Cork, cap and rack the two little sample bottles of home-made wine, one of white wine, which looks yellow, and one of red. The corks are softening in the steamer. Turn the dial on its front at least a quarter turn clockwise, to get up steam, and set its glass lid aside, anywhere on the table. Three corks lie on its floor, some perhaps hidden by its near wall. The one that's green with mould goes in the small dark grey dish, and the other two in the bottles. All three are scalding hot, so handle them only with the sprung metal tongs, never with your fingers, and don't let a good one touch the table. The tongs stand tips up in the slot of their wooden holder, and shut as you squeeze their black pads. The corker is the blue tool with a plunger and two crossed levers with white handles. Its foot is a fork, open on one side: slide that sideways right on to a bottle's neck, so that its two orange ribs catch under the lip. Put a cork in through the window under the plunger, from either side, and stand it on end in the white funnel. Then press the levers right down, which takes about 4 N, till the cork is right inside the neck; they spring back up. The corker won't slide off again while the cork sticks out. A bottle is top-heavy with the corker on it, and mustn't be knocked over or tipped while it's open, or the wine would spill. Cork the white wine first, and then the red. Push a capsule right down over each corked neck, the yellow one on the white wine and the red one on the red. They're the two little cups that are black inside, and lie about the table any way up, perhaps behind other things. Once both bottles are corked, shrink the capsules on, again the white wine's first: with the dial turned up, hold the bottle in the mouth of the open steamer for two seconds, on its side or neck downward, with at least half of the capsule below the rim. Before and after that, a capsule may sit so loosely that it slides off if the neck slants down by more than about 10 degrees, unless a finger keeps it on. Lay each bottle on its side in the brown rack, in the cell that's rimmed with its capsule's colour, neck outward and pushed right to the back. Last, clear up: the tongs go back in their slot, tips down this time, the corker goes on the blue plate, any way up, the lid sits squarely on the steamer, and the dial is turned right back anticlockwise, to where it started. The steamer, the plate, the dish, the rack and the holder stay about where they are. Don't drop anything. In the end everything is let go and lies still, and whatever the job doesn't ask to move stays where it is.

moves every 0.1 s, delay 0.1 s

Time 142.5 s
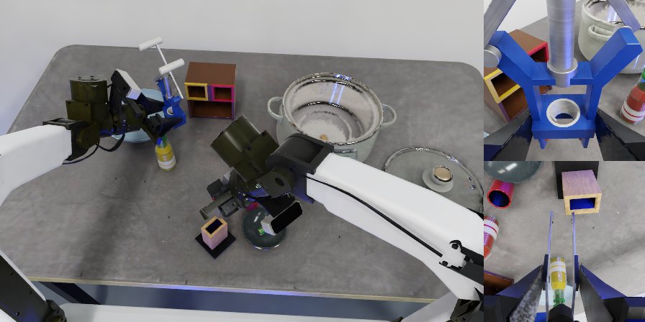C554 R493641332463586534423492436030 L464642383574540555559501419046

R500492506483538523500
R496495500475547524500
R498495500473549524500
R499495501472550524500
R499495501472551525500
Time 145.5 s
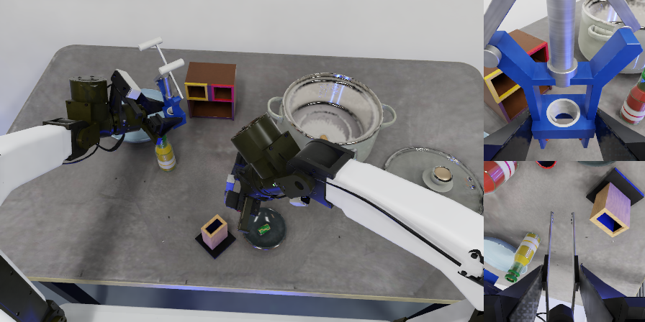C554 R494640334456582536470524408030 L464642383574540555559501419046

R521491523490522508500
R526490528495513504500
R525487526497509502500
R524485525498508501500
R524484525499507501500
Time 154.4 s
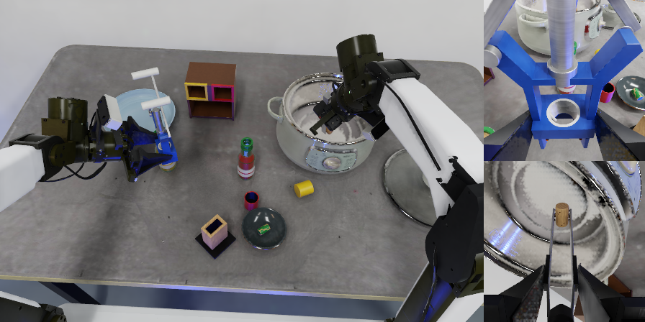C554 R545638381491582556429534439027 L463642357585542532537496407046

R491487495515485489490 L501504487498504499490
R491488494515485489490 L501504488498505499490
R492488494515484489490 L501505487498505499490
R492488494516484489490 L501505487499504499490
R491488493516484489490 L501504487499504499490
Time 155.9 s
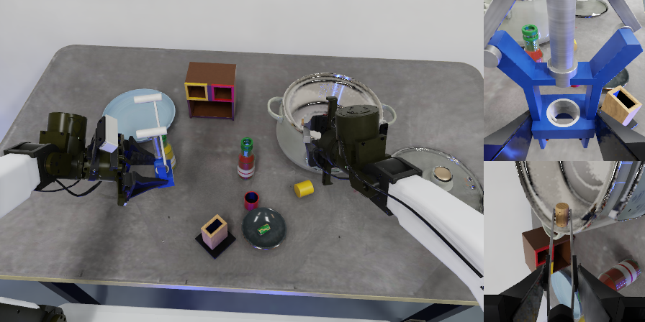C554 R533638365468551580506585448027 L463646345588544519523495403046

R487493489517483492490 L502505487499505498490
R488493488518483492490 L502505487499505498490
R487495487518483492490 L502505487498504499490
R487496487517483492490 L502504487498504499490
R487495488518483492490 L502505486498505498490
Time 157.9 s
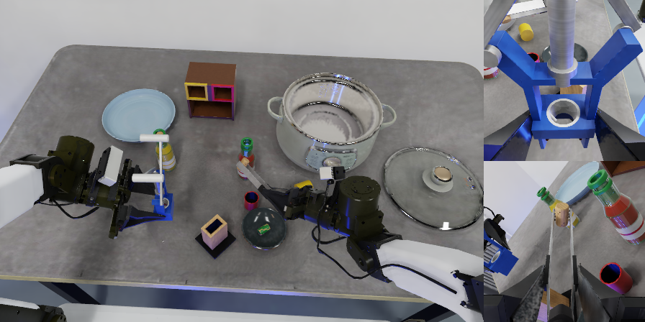C554 R512652339417526549552567553027 L463654330589545502503498400046

R486499481520484494490 L503503486498504497490
R486498481520484494490 L504502486498504497490
R486498481519484494490 L504502486498504497490
R486499480519484494490 L503502486498504497490
R486498480519484494490 L503502486498504497490
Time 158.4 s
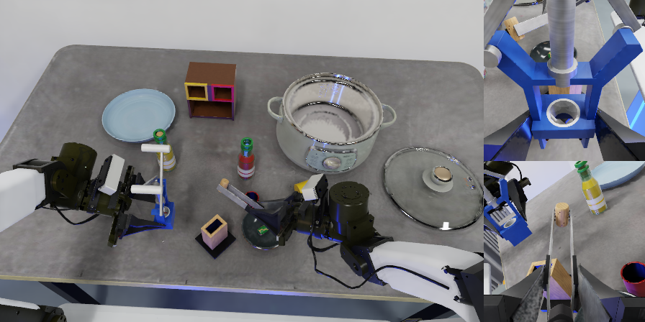C554 R505654331410527534543546578027 L464656326590544498498499400046

R486496481519484495490 L503502486498504497490
R485494481519485494490 L503502486498504497490
R485494481520485494490 L503502486498504497490
R486494483519486494490 L503502486498504497490
R488494486517488494490 L503502487498504497490
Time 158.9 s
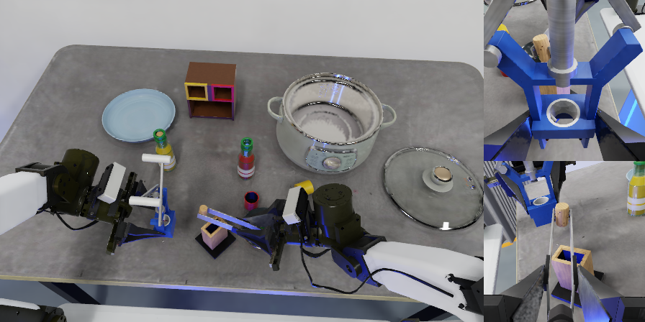C554 R498655321407534517524520595027 L464657322590544493492500400046

R491493490514491496490 L503501489498503497490
R491494494510494498490 L503500490497502497490
R490493497508496500490 L502499491497502497490
R490492499507497500490 L502499491497502497490
R491492499506498501490 L502499491497502497490
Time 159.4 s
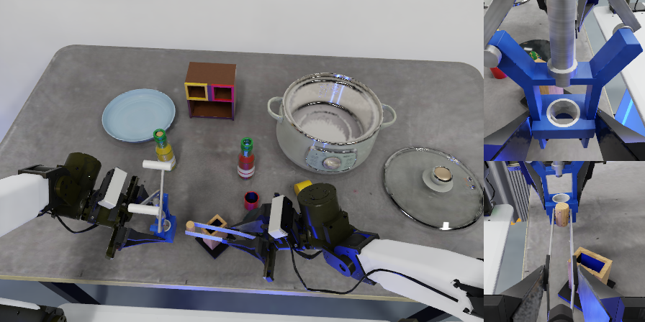C554 R494655318408539511516508598027 L464658321590544491490501401046

R491492499506498501490 L502499492497501497490
R491492499506498501490 L502500491497501497490
R491491500506498501490 L502499492497501498490
R494492501505498502490 L502498493497501498490
R497492501504499502490 L502498494497501498490
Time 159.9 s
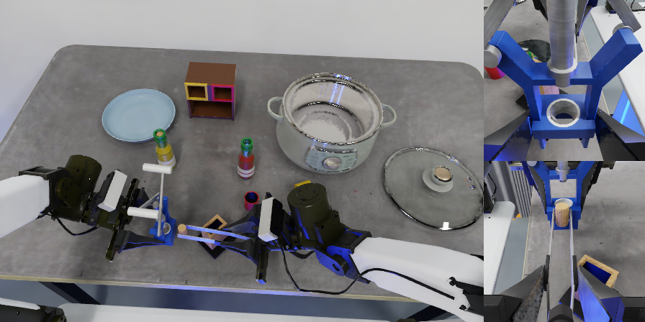C554 R490655317409541510513504599027 L464658319590543490488501401046

R498492501504499502490 L502499495497501498490
R498491501503499503490 L501499495497501498490
R498491501503499503490 L501498495498501498490
R498491501503499503490 L501497496
R498492501503499502490 L501498498
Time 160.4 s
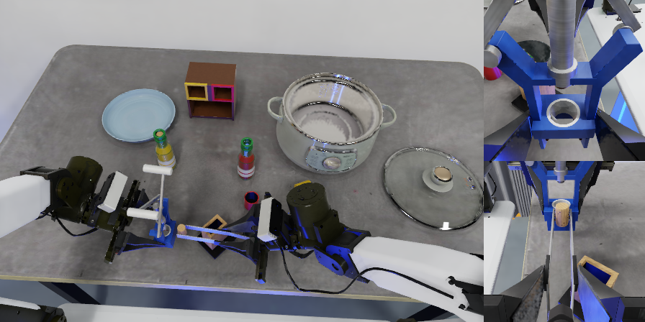C554 R490655317409540511513503599027 L465658318590543488487500401046

R499495501
R499498500
hold
hold
hold
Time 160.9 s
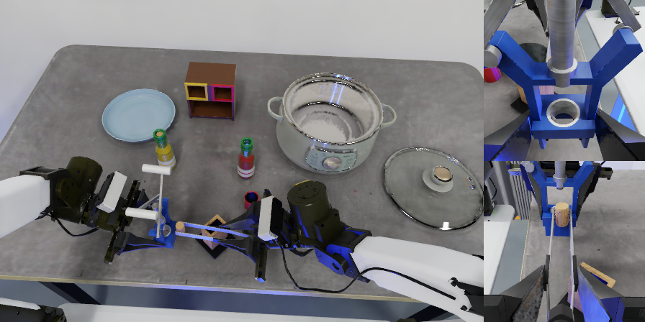C554 R490653317408538511512501599027 L465658318590542488487499401046

hold
R498501498500500503490
R497501497501500505490
R498501497500500504490
hold
R495500499
R491502499
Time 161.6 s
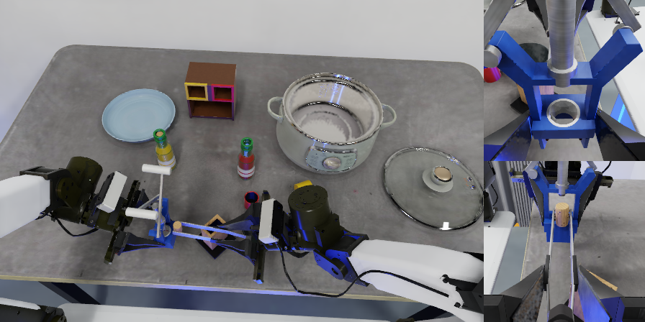C554 R488653316406534511511500599027 L465658318590542488487499401046

R493501502
R494499503
R493500503
R493500503
R493500503
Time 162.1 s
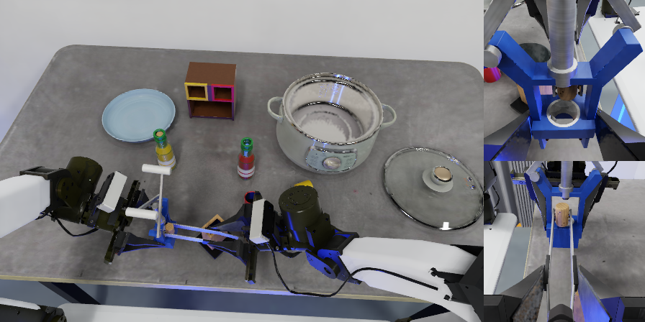C554 R485653317406534510511501599027 L465658318590542488487499401046

R493500502
R492500502
R495500503
R498500503
R500500502
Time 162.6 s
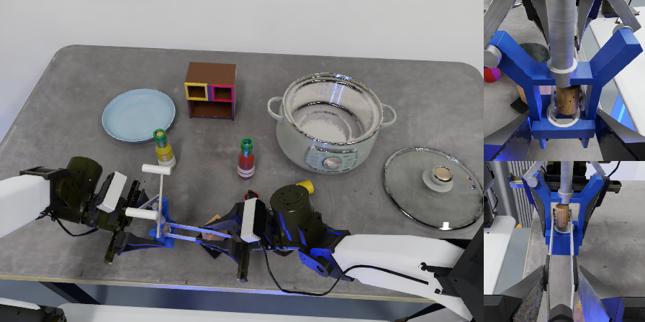C554 R482653317407534510511501599027 L465658318590542488487499401046

hold
hold
hold
hold
hold
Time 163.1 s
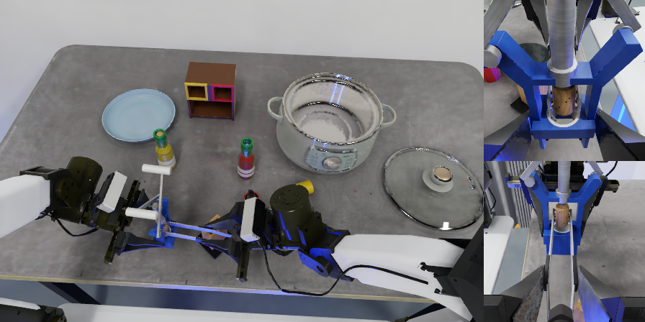C554 R482653317407534511512501599027 L465658318590542488487499401046

hold
R499502500
R499505500
R499506501
R500507500
R500506499
R501504499
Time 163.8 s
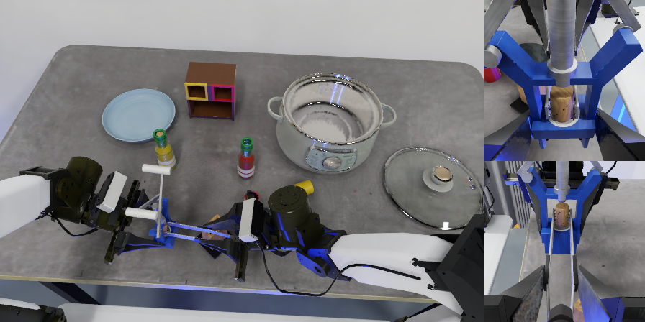C554 R481655318407534511512501599027 L465658318590542488487499401046

R501502499
R501503499
R501503499
R501503499
R501502500
hold
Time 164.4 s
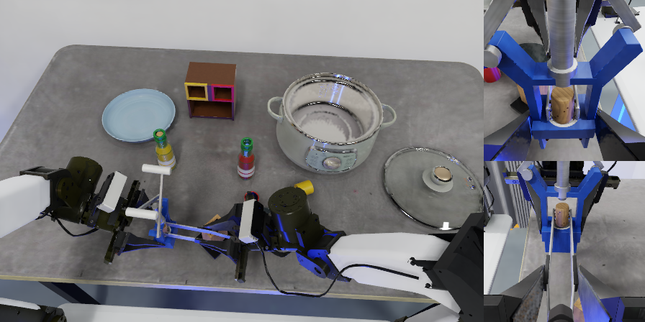C554 R481655318407534511512501599027 L465658318590542488487499401046

hold
hold
hold
R501501500500500499508
hold
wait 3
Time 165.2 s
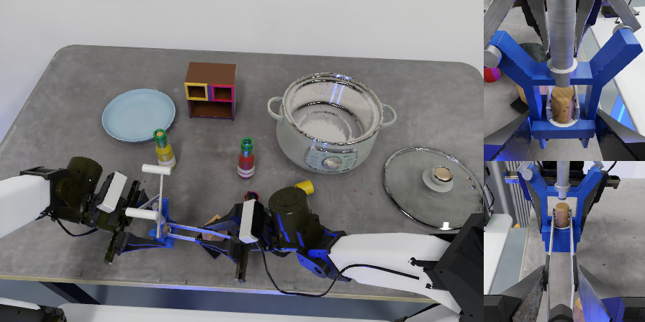C554 R481655318407534511512501599027 L465658318590542488487499401046

hold
hold
hold
hold
hold
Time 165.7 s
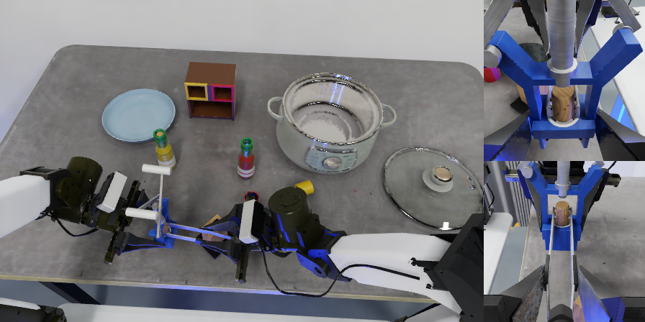C554 R482655318407535511512501599027 L465658318590542488487499401046

R499500500500501500509
hold
hold
hold
hold
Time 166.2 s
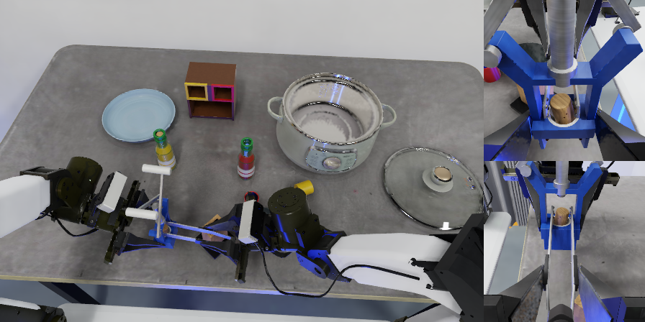C554 R482655318407535512513501599028 L465658318590542488487499401046

hold
hold
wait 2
R500494500
R501490500
R507490500
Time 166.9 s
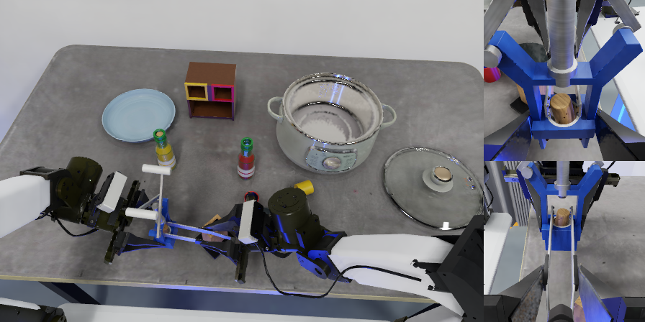C554 R482655317407535512513501599028 L465658318590542488487499401046

R513491500
R523496498
R530501496501498499500
R522500498509496496490
R510498499515494494490
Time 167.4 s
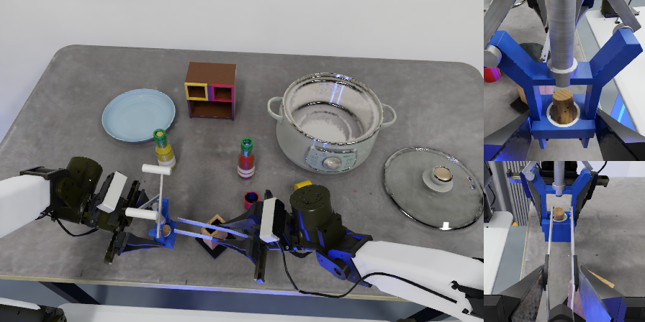C554 R491652317407535513514499599027 L465658318590542488487499401046

R502497501518494492474
R499495504520494492477
R498494504520494491479
R498495504520494491479
R498495504519493491479
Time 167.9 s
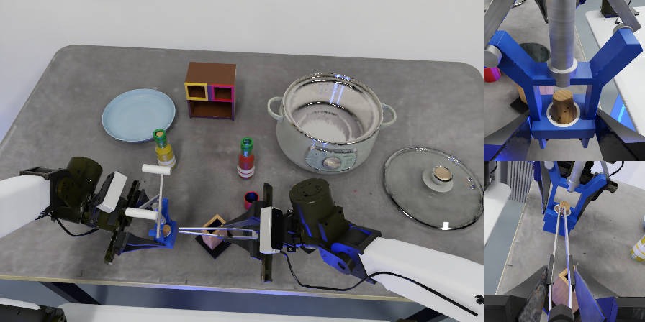C554 R491650317411544515502471596022 L465658318590542488487499401046

R498495504519492490490
R498495504518492490490
R498496504518492490490
R498496503518491490490
R498495503518491490490
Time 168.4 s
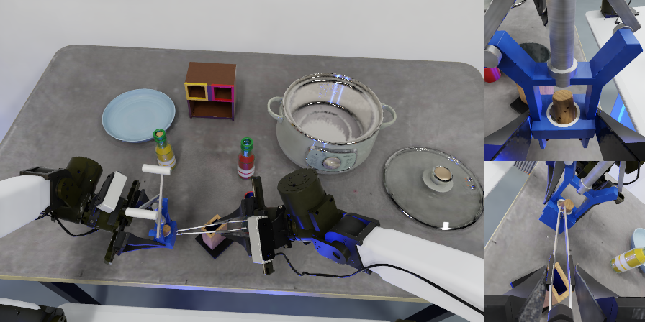C554 R490648319417553518484447583022 L465658318590542488487499401046

R499495503517491490490
R499495503517490490490
R498495503516490490490
R498495503516489490490
R498495503516489489490
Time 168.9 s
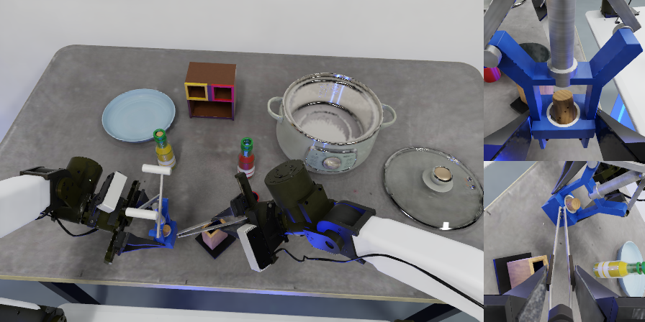C554 R489646320424561521463432563022 L465658318590542488487499401046

R499496503515489489490
R499496503515488489490
R499496503515488489490
R499495502515488489490
R499495502514488489490
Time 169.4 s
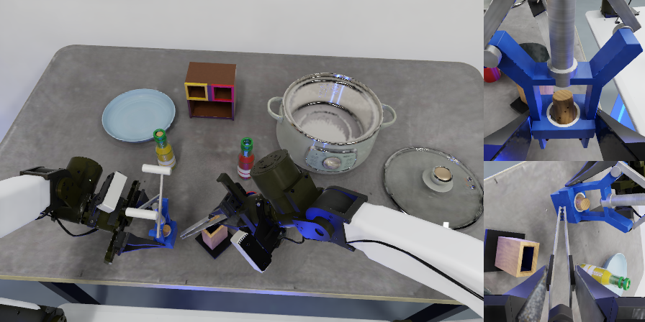C554 R488644322432569524441429538022 L465658318590542488487499401046

R499495502513487489490
R499496502513487489490
R499496502513486489490
R499496502513486489490
R499496502513486488490
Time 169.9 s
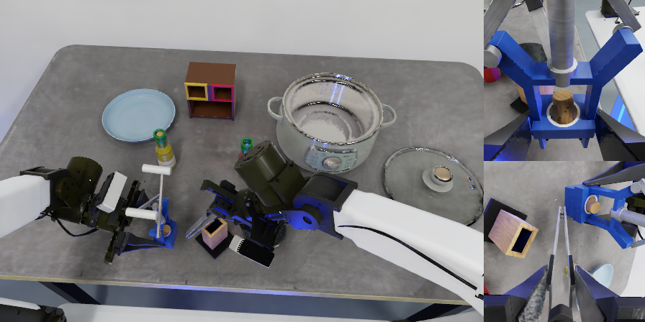C554 R487642323440576526424436510022 L465658318590542488487499401046

R500496502512486488490
R500496502512486488490
R500496502512486488490
R500497502511485488490
R500496502511485488490
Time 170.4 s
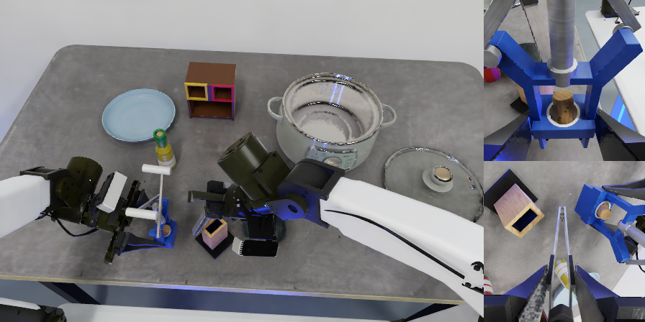C554 R486640325449581529414454479022 L465658318590542488487499401046

R500497502510485488490
R500496502510485487490
R501497502510485487490
R501497501510485487490
R501497502510484487490
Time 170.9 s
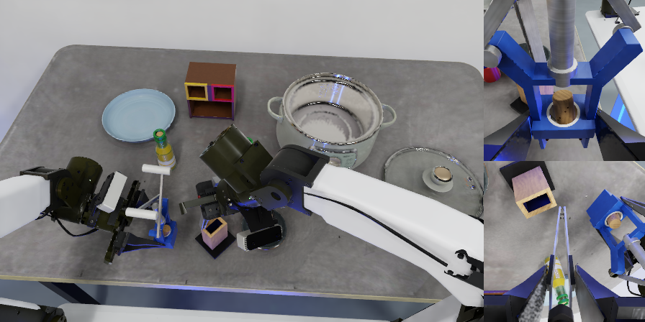C554 R485639326458585531415476453022 L465658318590542488487499401046

R501497502509484487490
R501497502509484487490
R501498502509484486490
R502504501506489490490
R503509500502494494490
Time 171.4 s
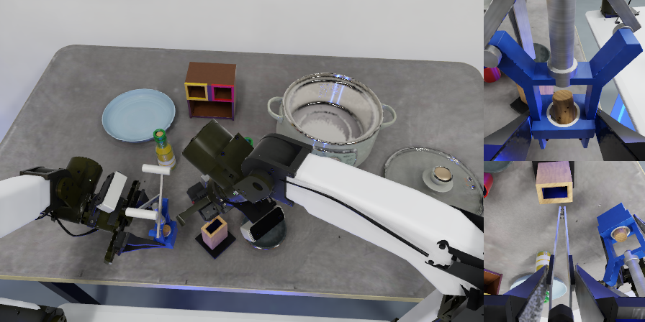C554 R484637327465588533425495434022 L465658318590542488487499401046

R503510499501497496490
R502509500501498497490
R501509500501498498490
R501509500
R501508500500498498490
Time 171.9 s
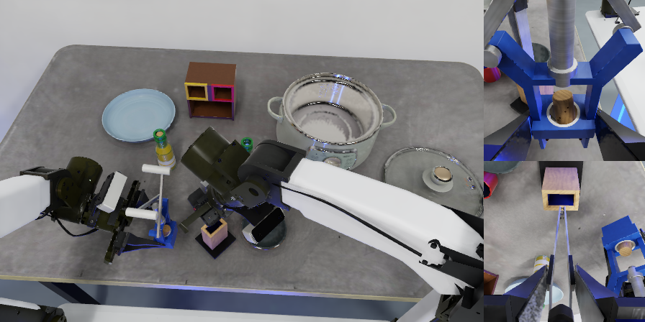C554 R485641327467588533428500431022 L465658318590542488487499401046

R501504500
R502502500
R502502500
R502502500
R502502500
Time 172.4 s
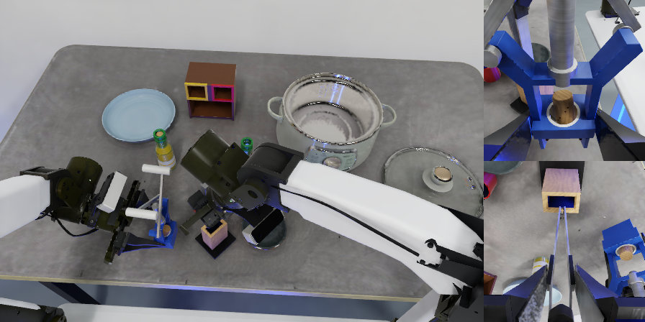C554 R484642327467588533429500430022 L465658318590542488487499401046

R502502500
hold
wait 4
R500502499
R500504499
R500505499
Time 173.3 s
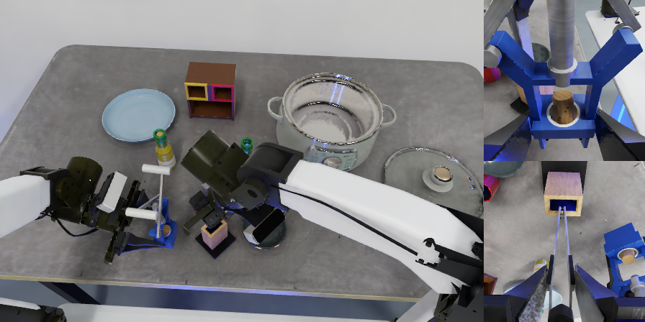C554 R485643327469589533429501430022 L465658318590542488487499401046

R499505499501499500490
R499505499
R499506500
R499504500
R498504500
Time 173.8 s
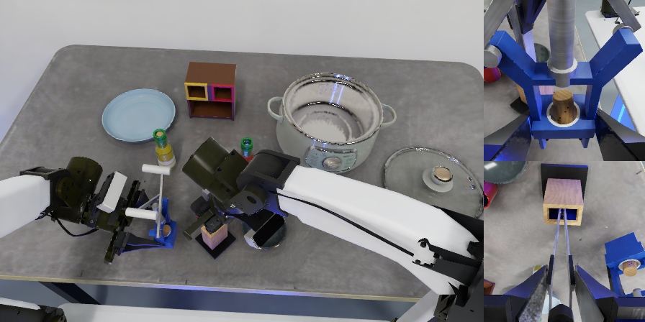C554 R485647326469589532430502429022 L465658318590542488487499401046

R499505500
R499505500
R499505500
R499505500
R499505500
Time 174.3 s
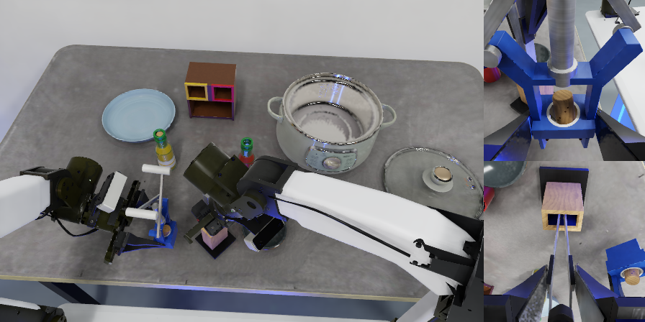C554 R485649326469589533430501429022 L465658318590542488487499401046

R499505501
R499506501
R499505501
R499506501
R499507500
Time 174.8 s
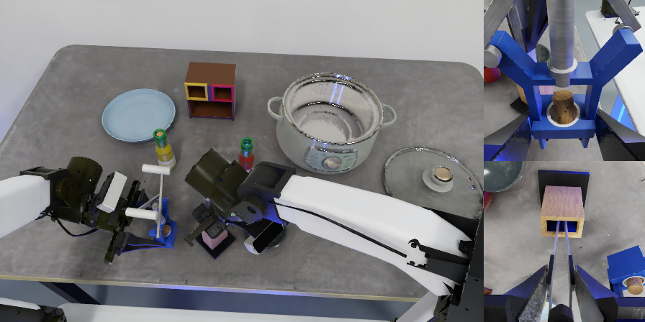C554 R485652326469589533430501429022 L465658318590542488487499401046

R500506500
R499506501
R499507501
R499506501
R499506501
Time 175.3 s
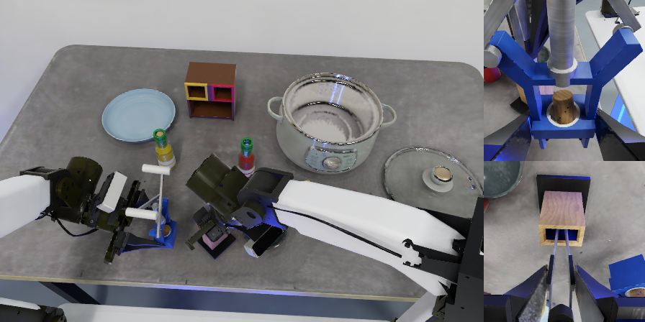C554 R485656326469589533430502429022 L465658318590542488487499401046

R499506501
R500506500
R500506500
R499507501
R499506501
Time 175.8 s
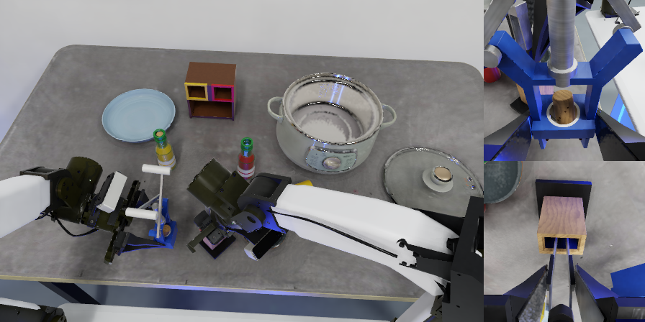C554 R485659326469589533430502429022 L465658318590542488487499401046

R499506500
R499506500
R499506500
R500507500
R500500500
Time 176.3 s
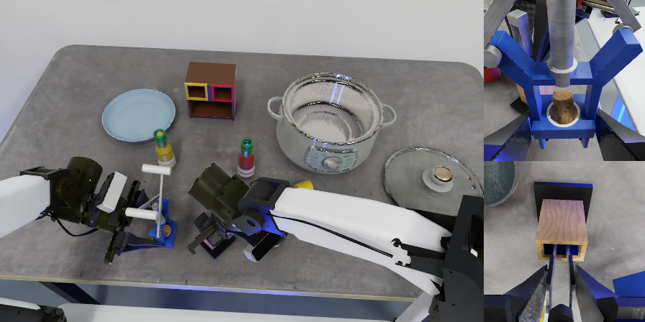C554 R485660326468589533430501429022 L465658318590542488487499401046

hold
hold
hold
hold
R500501500500500500527
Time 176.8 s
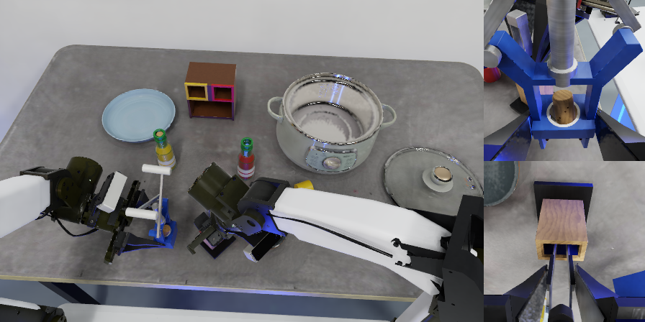C554 R485660326468589533430502429022 L465658318590542488487499401046

R500501500500500500527
R500501499500500500520
hold
hold
hold
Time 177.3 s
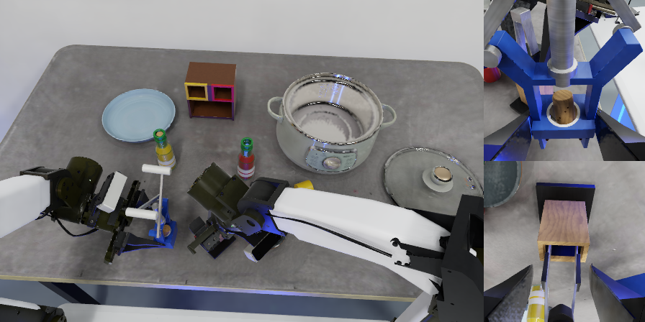C554 R485661327469589534429502429047 L465658318590542488487499401046

hold
hold
hold
hold
hold
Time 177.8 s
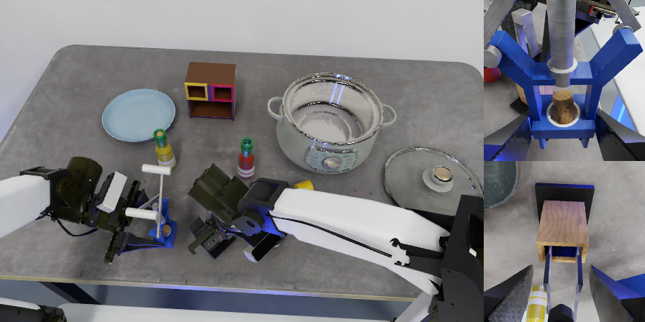C554 R485661326469589534430502429047 L465658318590542488487499401046

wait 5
R503485498
R506471495
R505471495
R506473494498503503521
R508472493495507505521
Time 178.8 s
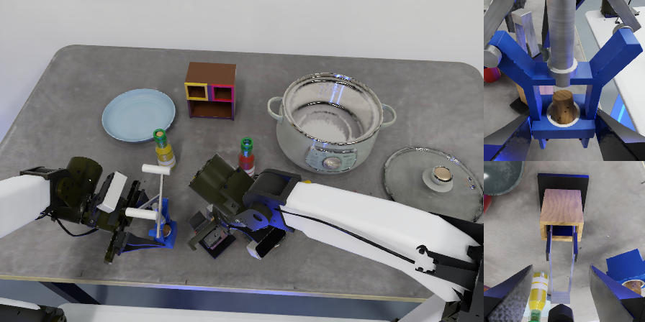C554 R487652325467588534429501429052 L465658318590542488487499401046

R505478496493512509512 L502499503
R502491498491514511500 L504498506
R501499500491515512500 L506497508
R500499500491515514500 L506497509
R500498501491516515500 L505497509
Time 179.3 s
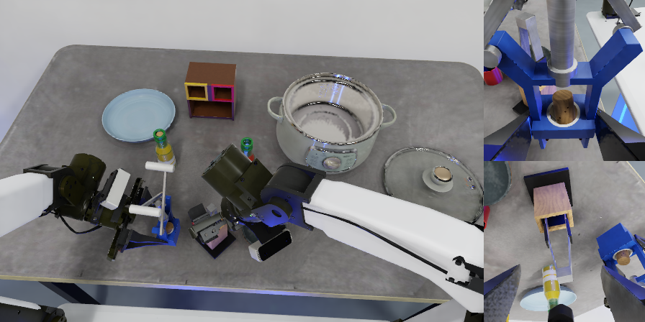C554 R488645323461586533418483445068 L466657319590542487487499401046

R500497501491516515500 L505497510
R499497502492515515500 L505497509500500501490
R499497502492514516500 L505498509
R500498503492514516500 L505498509
R500497503492514516500 L505499510500500502490
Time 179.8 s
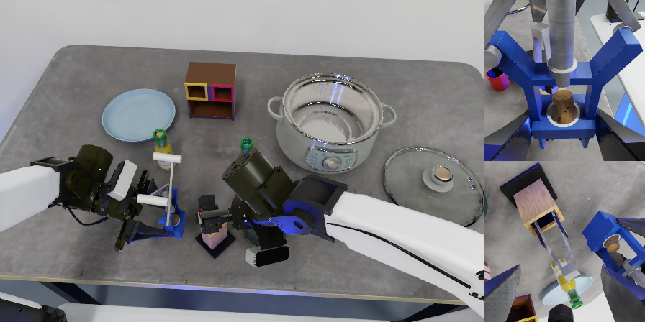C554 R489645324449579534414459468068 L469656323590541487486499401046

R499497503492514517500 L505499510
R499497503492514517500 L505499510
R500497504491514517500 L505499510
R500496505491514517500 L505499510
R501496506492514518500 L504499510
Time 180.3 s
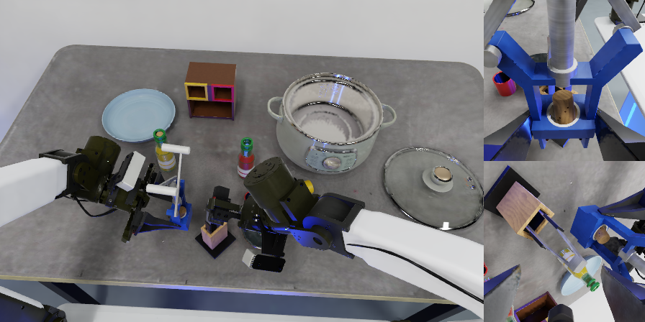C554 R491646325439569539424435496068 L472655327590542486486498401046

R501497506492513518500 L505498510
R501497506492513518500 L505498510
R500496507492513518500 L505499510
R501496507491513518500 L505499511
R501497508491513518500 L505499511501499502490
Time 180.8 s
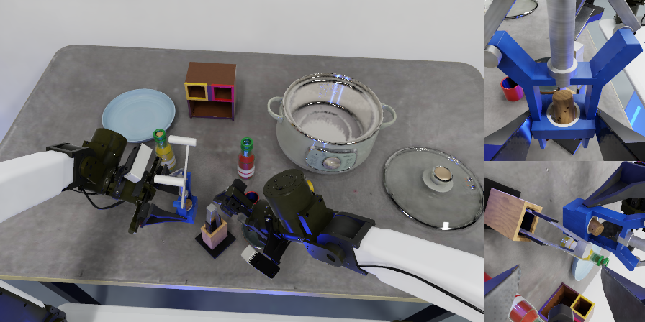C554 R493647327433558545442420517068 L475654330590542486486498401046

R502497508491513518500 L505499510
R502497509491513518500 L505499510
R502497509491513518500 L505499511
R503498510491513517500 L505499511
R504499511491514517500 L505498511502498502490
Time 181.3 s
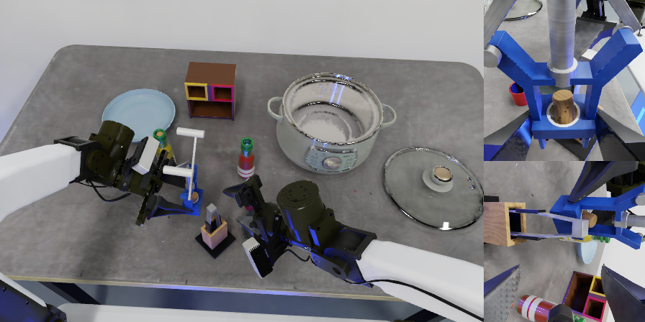C554 R495648331429548552469413538068 L477653333589543486486498401046

R504498512491514517500 L505498511502498501490
R504499512491514517500 L505498511
R504499513491514517500 L505498511
R504500513490514517500 L505498511501498501490
R504499513490514517500 L505498511
